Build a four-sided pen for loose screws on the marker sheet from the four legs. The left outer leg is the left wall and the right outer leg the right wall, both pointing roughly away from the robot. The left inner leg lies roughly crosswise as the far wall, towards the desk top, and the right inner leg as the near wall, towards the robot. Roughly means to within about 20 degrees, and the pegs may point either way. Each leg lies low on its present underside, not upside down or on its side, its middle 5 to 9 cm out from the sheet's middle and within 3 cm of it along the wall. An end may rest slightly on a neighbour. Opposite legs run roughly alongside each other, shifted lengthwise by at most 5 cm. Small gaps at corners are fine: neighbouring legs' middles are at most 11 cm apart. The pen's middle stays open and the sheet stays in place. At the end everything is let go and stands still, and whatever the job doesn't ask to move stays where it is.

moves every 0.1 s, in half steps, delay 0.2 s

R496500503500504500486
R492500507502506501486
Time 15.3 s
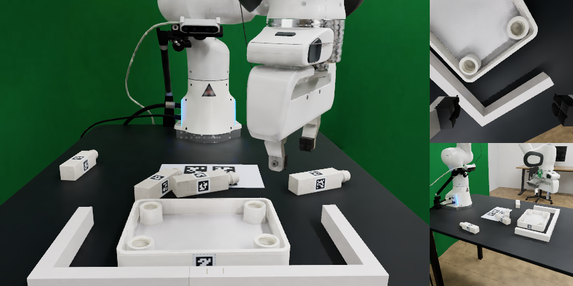C516 R525537369499600504554497584080e502414458

R471504521504522505493
R451506537506538510500
R422510561511558513500
R404512578512570516500
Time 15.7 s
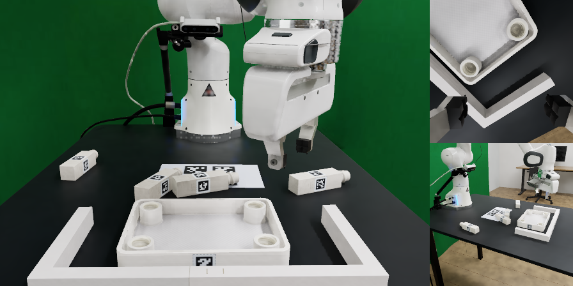C516 R522537370498600505560497580067e502414458

R393510590516578517500
R391506598517580516500
R394506602519582515500
R398506602518584512500
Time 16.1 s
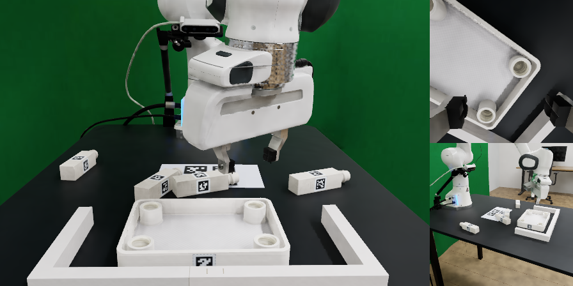C516 R507543379494599515585497553067e500413459

R401508601521586507500
R402508599520586504500
R401506597520586501500
R402502595521586500500
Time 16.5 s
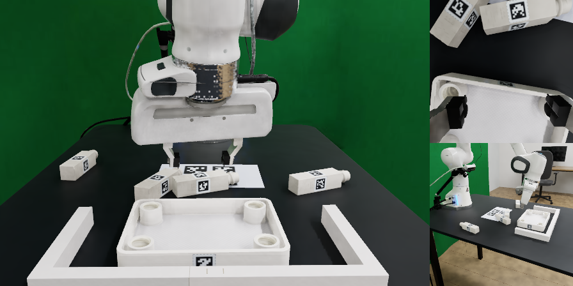C516 R490547392497596528599499514067e496412460

R415502586517578498500
R430502576516568495500
R459510555511550497500
R480518537506534497500
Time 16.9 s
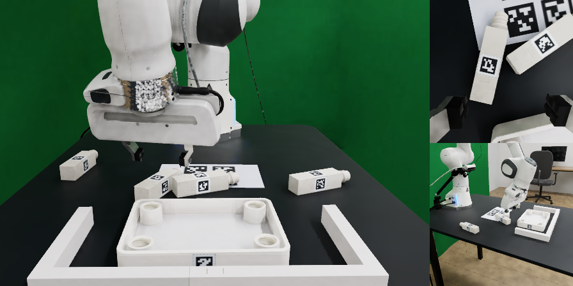C516 R474549404510593537597500475067e491412461

R500520521504520497500
R510520512503512499500
R511514506500508500500
R510508503500506500500
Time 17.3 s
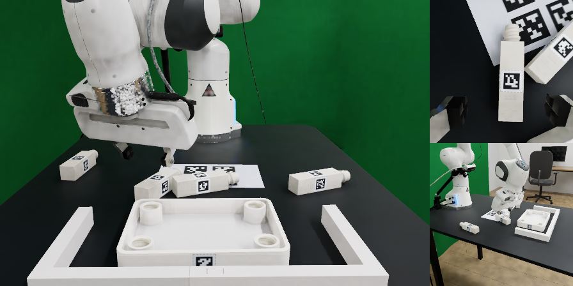C516 R471552408515591538593500463067e489413460

R509504500498506499500
R510502498497506501500
R510502498497506501500
R510502498497506501500
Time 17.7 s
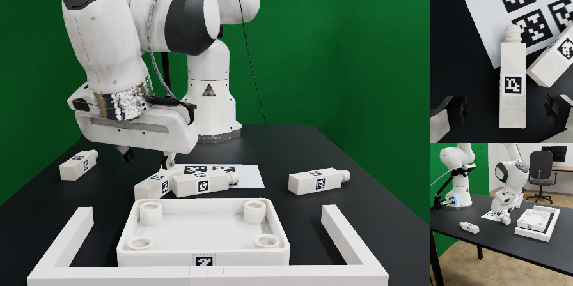C516 R470553408515591539593500463067e489413460

R509502500
R509502500
R509502500
R508502502
R505500503
R503500504
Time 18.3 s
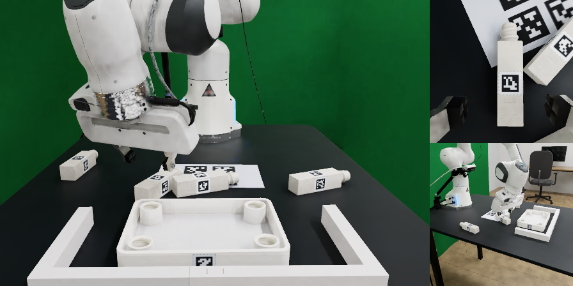C516 R471553408516591538592500461067e489413459

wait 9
R498498499
R499500497
R498510490
R496522482500502500500
R494536477
R493550471503504499500
